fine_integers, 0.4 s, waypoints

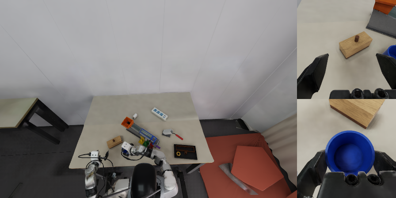R 269 190 56, 29 64 -71, 92 -40 2, 66. L 221 345 154, 88 -4 -48, -4 -100 2, 79. Camera -47 -39 1093, 65 4 -76, 3 -100 -3
26904,19039,5603,-21580,-14251,-8960,6574,22082,34485,15371,26694,-293,15810,7908

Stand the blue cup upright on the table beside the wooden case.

27433,19220,4394,-21845,-13744,-8967,2442,22031,34812,15488,26736,-226,15860,7992
